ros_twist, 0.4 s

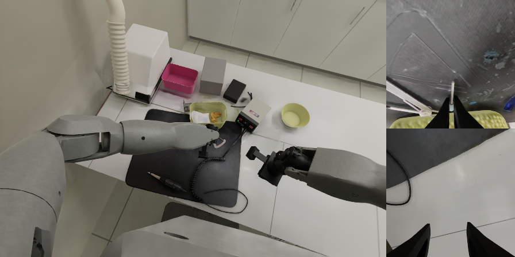R 352 -166 142, 3 9 -100, 93 -38 0, 40. L 498 92 17, 34 10 -93, -12 99 6, 5. Base. Head 14 66. Camera 145 72 878, 40 9 -91, 23 -97 1

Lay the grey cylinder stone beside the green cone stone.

right_twist: {linear: {x: 0.000, y: 0.000, z: 0.000}, angular: {x: 0.00, y: 0.00, z: 0.00}}
right_gripper: {position: 0.040}
left_twist: {linear: {x: -0.013, y: -0.018, z: 0.018}, angular: {x: -0.03, y: 0.00, z: -0.03}}
left_gripper: {position: 0.000}
cmd_vel: {linear: {x: 0.000, y: 0.000}, angular: {z: 0.000}}
head: {pan: 0.00, tilt: 0.00}
